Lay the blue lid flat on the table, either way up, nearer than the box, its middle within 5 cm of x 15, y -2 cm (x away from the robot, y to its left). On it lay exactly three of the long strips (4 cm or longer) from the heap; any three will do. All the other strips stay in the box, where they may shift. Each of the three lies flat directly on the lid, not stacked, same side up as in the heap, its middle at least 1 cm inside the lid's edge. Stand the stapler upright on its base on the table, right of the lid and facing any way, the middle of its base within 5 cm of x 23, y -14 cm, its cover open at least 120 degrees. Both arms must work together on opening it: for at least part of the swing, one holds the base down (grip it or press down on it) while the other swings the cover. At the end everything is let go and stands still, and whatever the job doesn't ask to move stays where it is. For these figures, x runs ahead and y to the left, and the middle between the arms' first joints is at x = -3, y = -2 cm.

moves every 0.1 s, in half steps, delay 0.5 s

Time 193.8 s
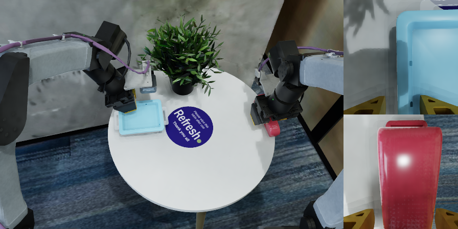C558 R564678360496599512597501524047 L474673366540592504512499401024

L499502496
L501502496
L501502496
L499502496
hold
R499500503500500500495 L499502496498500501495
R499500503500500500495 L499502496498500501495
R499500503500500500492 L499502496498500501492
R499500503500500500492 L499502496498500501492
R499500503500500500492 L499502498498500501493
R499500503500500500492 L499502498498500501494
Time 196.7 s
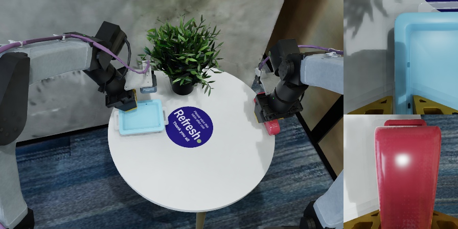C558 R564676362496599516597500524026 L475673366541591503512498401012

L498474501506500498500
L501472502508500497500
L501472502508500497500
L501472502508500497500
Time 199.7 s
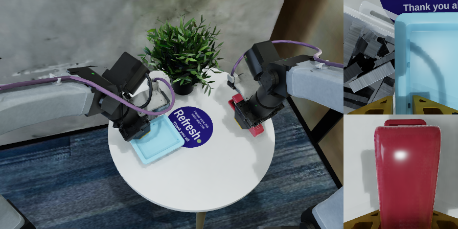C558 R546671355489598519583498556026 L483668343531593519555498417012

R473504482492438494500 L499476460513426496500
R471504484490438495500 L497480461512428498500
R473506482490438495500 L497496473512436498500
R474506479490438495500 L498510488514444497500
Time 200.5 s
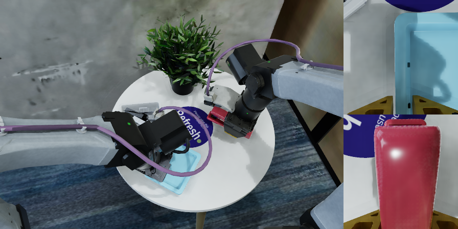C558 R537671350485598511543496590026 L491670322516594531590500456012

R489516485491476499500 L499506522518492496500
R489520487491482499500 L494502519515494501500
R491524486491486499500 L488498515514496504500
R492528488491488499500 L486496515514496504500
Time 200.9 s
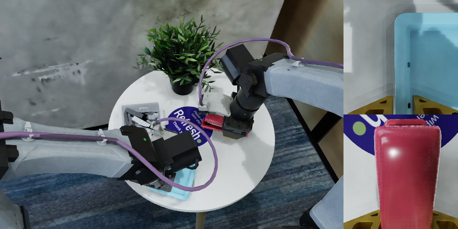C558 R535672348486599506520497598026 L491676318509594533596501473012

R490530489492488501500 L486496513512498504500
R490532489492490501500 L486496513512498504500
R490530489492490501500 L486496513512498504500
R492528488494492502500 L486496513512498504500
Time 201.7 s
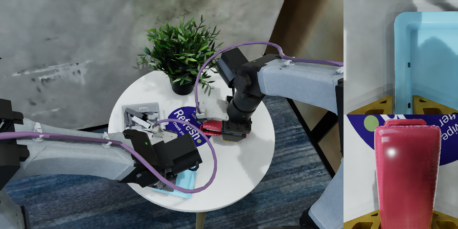C558 R534675347487599502507499600026 L493678319511593535597498476012

R492514488494494502500 L491492510508498504500
R492514488494494502500 L491492510508498504500
R492514488494494502500 L491492510508498504500
R492514488494496502500 L491492510508498504500
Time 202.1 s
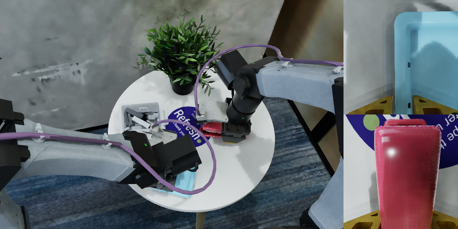C558 R534677347487599502507499600026 L493679320511592537597498476012

R492514488492496501500 L491492510508498504500
R494514489494496500500 L491494510508498504500
R497514491494496500500 L490494508505498503500
R495512491494496500500 L492494507
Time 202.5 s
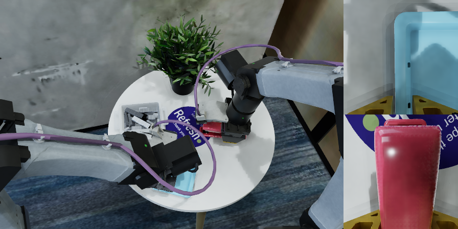C558 R534677347487599502506499600026 L493679320511592538597498476012

R495512491494496500500 L491494505
R497510491494498500500 L493494504
R495510491 L492494503
R496510493 L494494502
R496510493 L494494502
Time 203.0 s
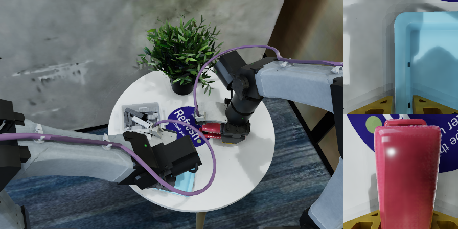C558 R533677347487599501505499600026 L493679321510592539597499476012

R496510493 L493494504
R496510493 L493494504
R495510491 L493494504
R496506493 L494494502
R497502497 L494494502
L492494503
L493494504
R497500499501498502515 L493494504503498501514
R497500499501498502515 L495494504503498501509
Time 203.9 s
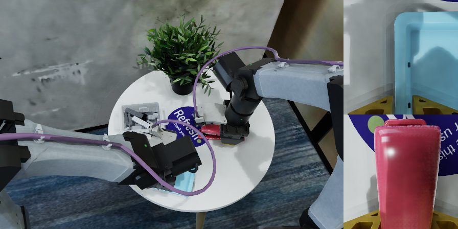C558 R533678346487599500505501600026 L492679321510592539597499476012

R497502499501498502509 L497494503
L499492503
L499492503
L501492502
R503502497 L501492502
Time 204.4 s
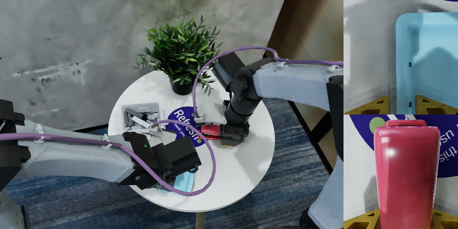C558 R533678346487599499505501600040 L492679321509591539597500477023

R493498498497500491500 L508464504505500490500
R483492499496500480500 L515434508510500480500
R482490504497502480500 L515426508509500476500
R486482503497506473500 L518416509512498473500
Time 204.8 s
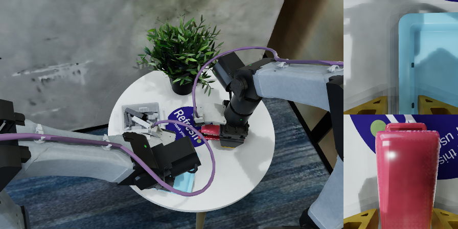C558 R533678346486599499504501600040 L492679321509591540597501477021

R498478494495508468500 L515420508510500473500
R496472493496510463500 L504436518507514483500
R495470491495510461500 L493446528503530491500
R511480490495510468500 L484454535501544497500
R526490489495510474500 L487456538499554498500
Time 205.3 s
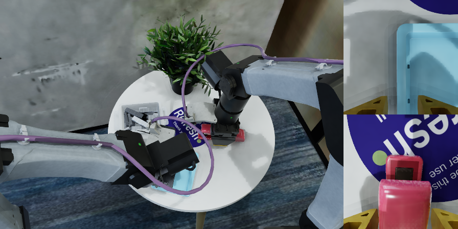C558 R527677347488599500500500600040 L493673322514589542597495477021

R536498488495510479500 L496456533499562498500
R533498491496508480500 L503454528499568496500
R528498495497508484500 L505452528500570494500
R526498495497506484500 L508448529499570492500
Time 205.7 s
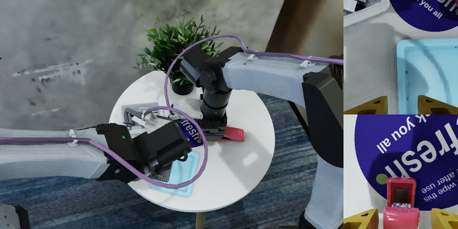C558 R520673347497600500500500600040 L491667324520587544596492472021

R522498497497506486500 L510444530501570491500
R522498497497506486500 L513438533502572489500
R522498497497506486500 L514440535502572489500
R522498497497506486500 L511448532501572491500
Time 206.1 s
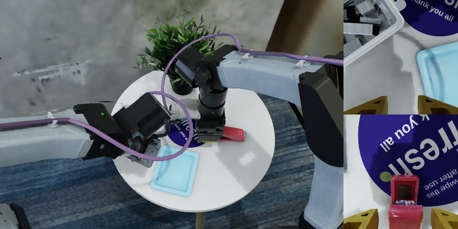C558 R521673347502600499502500600040 L485665331525590536587496452021

R522498497497506486500 L510460530500572494500
R522498497497506486500 L507466527498572494500
R521498499497506486500 L505464528499570492500
R518498498499504490500 L503460528499570492500
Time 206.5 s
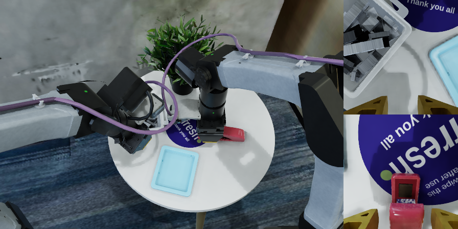C558 R521673346502600499502501600040 L481662337531591527572496431021

R513498500500502494500 L503460527499570492500
R510496499 L501462527499570492500
R510498499 L498464524497568492500
R510498499 L495464523497568491500
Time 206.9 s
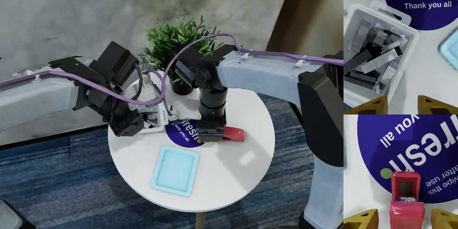C558 R522673346504600499503501600040 L478660344534593516550497413021

R509498497 L496466518495564491500
R509498497 L498468511495558491500
R509498497 L499470504494550489500
R509496497 L504476499494540487500
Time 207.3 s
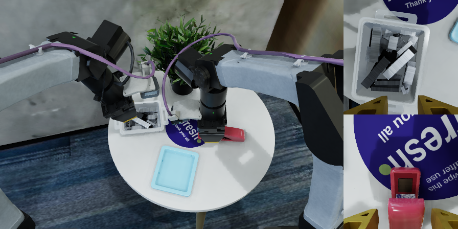C558 R523673346506600499504501600040 L475658351534594506524497403021

R509498497 L505482496494530487500
R508498497 L508488497494524487500
R508498497 L510490499494522487500
R508498497 L510488505496520487500
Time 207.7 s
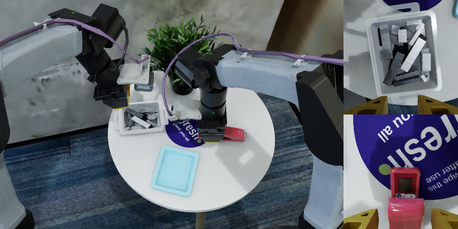C558 R523673346506600499504501600040 L471657357532595496498497400021

R508498497 L509486503495516485500
R508498497 L513480500497510484500
R508498497 L514476497497506484500
R506498498 L516474497497506484500
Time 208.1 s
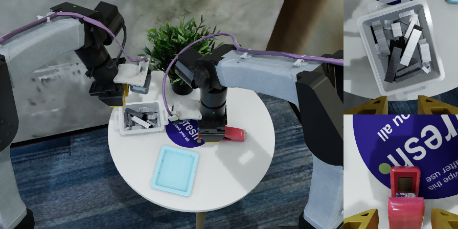C558 R523673346507600499504501600040 L469658358529595490484495401021

R506498498 L516474497495504485500
R504498499 L516474497495504485500
L516474497495502485500
L516476497495502485500
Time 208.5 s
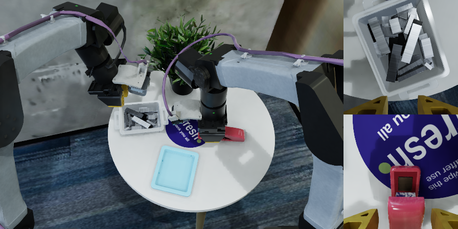C558 R523673346507600499504501600040 L469660359528595488478494403021

L516476497495502485500
L516476497495502485500
L516476497495502485500
L516480497496502487500
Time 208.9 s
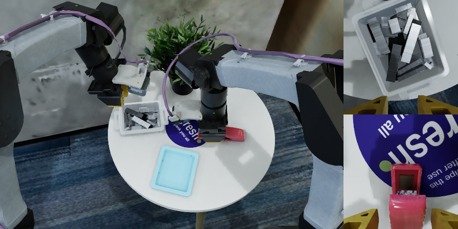C558 R524673346508600498504501600040 L469659359528595488477494403021

L511488496496502489500
L509494495497502492500
L507496496498502494500
L505498496
L505498496
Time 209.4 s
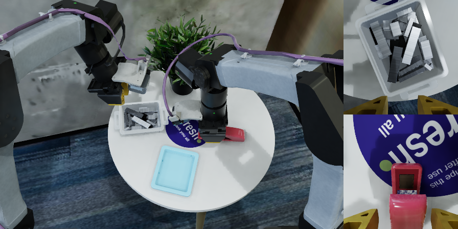C558 R524673346508600498504501600040 L469658359530595488477495403021

L503498497
L503498497
L503498497
L503498497
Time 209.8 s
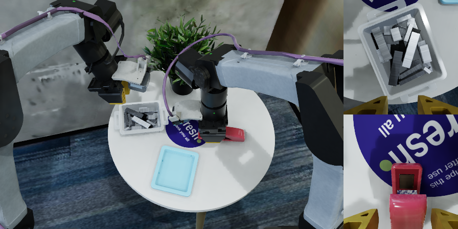C558 R524673346508600498504501600040 L470657359532594487476495403021

L503498497
L503498497
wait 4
R500498500500500500495 L500500500500500500523
R500498500500500500495 L500500500500500500523
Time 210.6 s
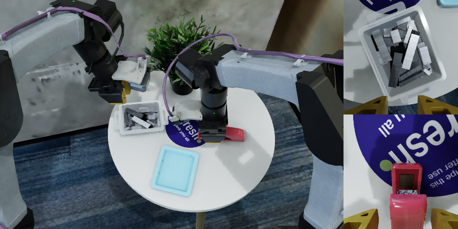C558 R524673346508600498504501600040 L471656359534593486476495403021

R498498501500500500493 L500500500500500500512
R499498503500500500493
R499498503500500500493
R499498503500500500493
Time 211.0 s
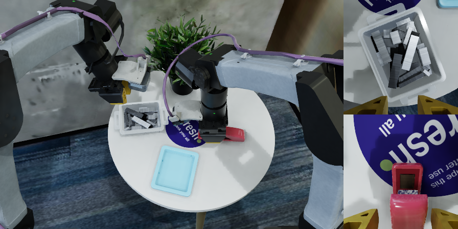C558 R524673346508600498504502600039 L471656359534593486475494403026

R499498503500500500493
R498498501500500500493
R499498503500500500495
R497498503500500500495
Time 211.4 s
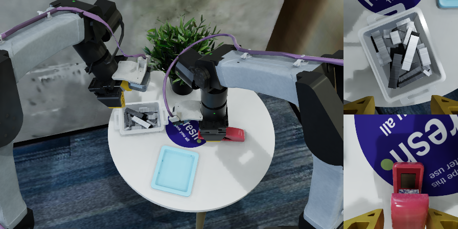C558 R524673346508600498504502600029 L471656359534593486475494403043

R499498503500500500506
hold
hold
hold
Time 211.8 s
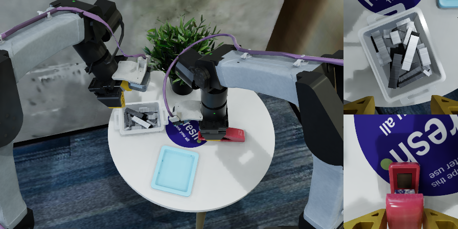C558 R524673346508600498504502600025 L471656359534593486475494403043

R498490501501500515500
R499480503501500529500
R499474503501500542500
R489466512505498553500
R479466518510496560500
R472468518510494562500
R472468518511492564500
R472466522513492563500
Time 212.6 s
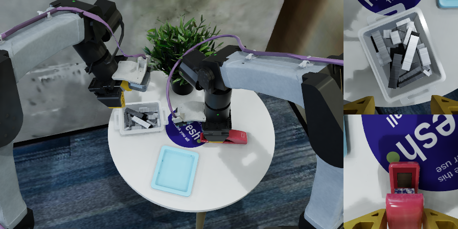C558 R526672344505600496506504600025 L471656359534593486475494403043

R472466522514490565500
R473468520514490565500
R473470520514490561500 L528506490497496492500
R470474518513490557500 L557514481497492484500
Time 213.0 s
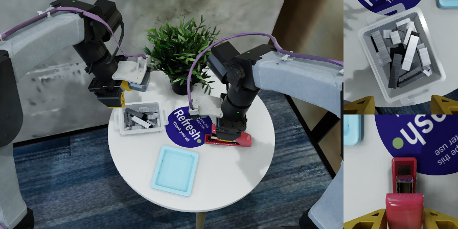C558 R530668343484599496508505600025 L471656359534593486475494403043

R470476518513488552500 L581520473496486476500
R468480517513488544500 L572512482499488479500
R472478518515490544500 L582498491506486473500
R476476517515490545500 L589488500510482467500
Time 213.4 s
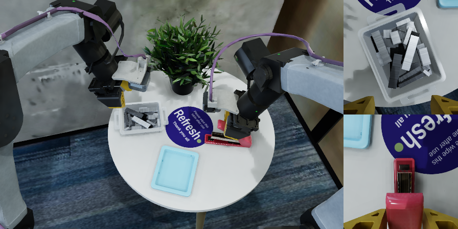C558 R532664343462592499509505599025 L471656359534593486475494403043

R482474517514492548500 L598494490507480464500
R480476517513492540500 L582482498509484470500
R478480516515490531500 L589476500512484466500
R476482517514490523500 L594476502513482464500
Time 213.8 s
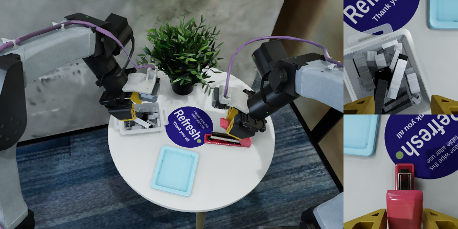C558 R532662343447585499508506599025 L478662353539590481478489403043

R478484516513492521500 L602482495511482463500
R480484517513494519500 L608486495511484463500
R480484517513494519500 L602484503511486465500
R481486519514494516500 L590484510511486469500
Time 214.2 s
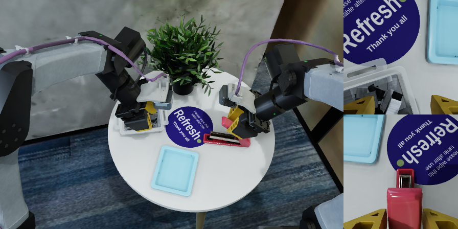C558 R533661343437577500508507599025 L488666348548585481484487402043

R483486518514494516500 L573484516510488473500
R483486518514494516500 L560494516508490480500
R483486518514494516500 L551506512508494485500
R483486518514494516500 L545512508504496488500
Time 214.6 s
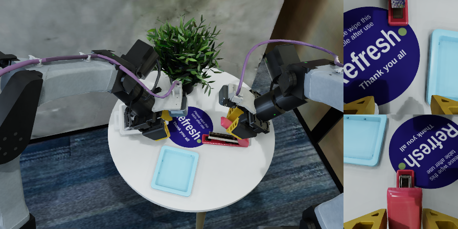C558 R532660343435576499507506600025 L499669344558580484489488401043

R483486518512494517500 L541514507505496490500
R485486518511496515500 L536510507505496490500
R489488516510498511500 L535506509508496491500
R489490512507498508500 L535506509508498491500
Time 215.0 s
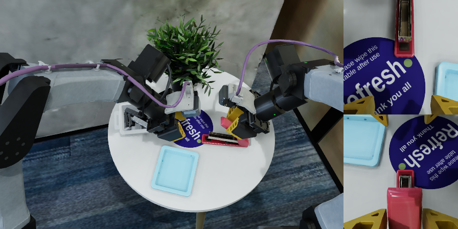C558 R532660343435576499507506600025 L509669345565575489493492401043

R491492511507498508500 L535510509508498491500
R491492511506498506500 L531506511508498491500
R491492511506498506500 L527498512508496491500
R491492511504498507500 L525494513508496493500
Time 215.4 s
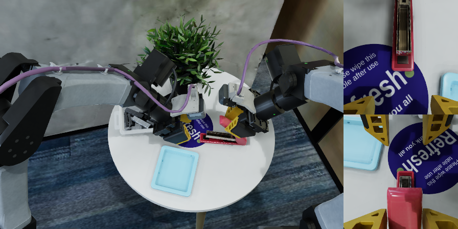C558 R531660344432573500505504600025 L511671344566574488493491401043

R491490511504498507500 L523492511508496493500
R491492511506498506500 L523492511510498492500
R491490511504498507500 L521492512510498492500
R491490511504498507500 L522492514510498492500
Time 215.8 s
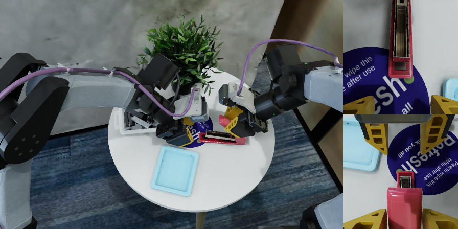C558 R531660344432573501505503600025 L513673344566574488493490401043

R491490511504498507500 L521492512510498492500
R491492511504498507500 L522492514510498492500
R491490511504498507500 L522492514510498492500
R493492511504498507500 L522492514510498492500
R493492511504500507500 L522492514510498492500
R494492513506500504500 L522492514510498492500
R494494513506500504500 L519494513508498493500
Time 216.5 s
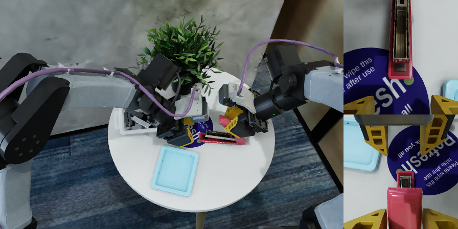C558 R531660344432573501504503600025 L513673344566574488493490401043

R495494510504500505500 L514496510507498496500
R495494510504500505500 L508498510505496496500
R495494510 L505500509
R495494510 L504500507
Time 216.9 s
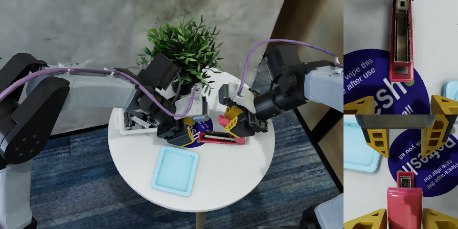C558 R531659344431572501504503600025 L514673344567574488493490401043

R495494510 L502502506
R495494510 L501504504
R495494510 L499504504
R496496508 L499504503
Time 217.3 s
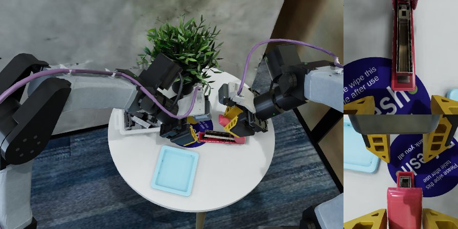C558 R530659344431572501504503600025 L515672345568572490493493401043

R497498505 L499504503
R499498504 L499504503
R499500504 L499504503
R499500504 L499504503
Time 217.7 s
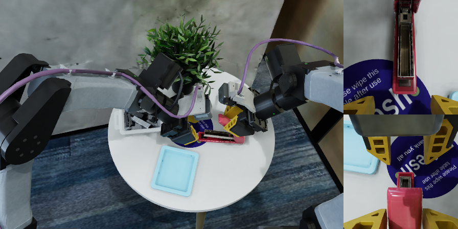C558 R530659344430572501504502600025 L516672345569572490493493400043

R499500504 L499504503
R499500504
hold
hold
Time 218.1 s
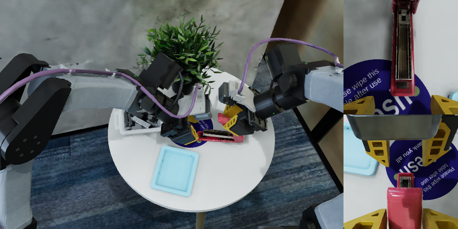C558 R530659345430571502504501600025 L516672345569572490493493400043

hold
hold
L509510497
L520518496
